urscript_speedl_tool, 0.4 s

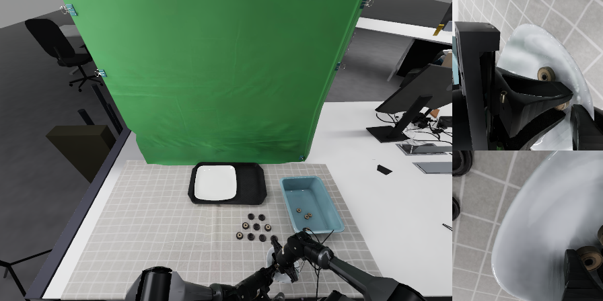R 189 853 182, -19 98 -9, 36 -2 -93, 21. L 157 841 155, 63 67 40, -55 75 -38, 3. Camera 923, -1 72 69, 100 2 0

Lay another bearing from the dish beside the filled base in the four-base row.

speedl(in_tool([-0.037, -0.083, -0.074, 0.01, 0.06, 0.01]), a=5) # right
rq_move(235) # right
speedl(in_tool([0.000, -0.001, 0.001, -0.01, 0.00, -0.01]), a=5) # left
rq_move(255) # left
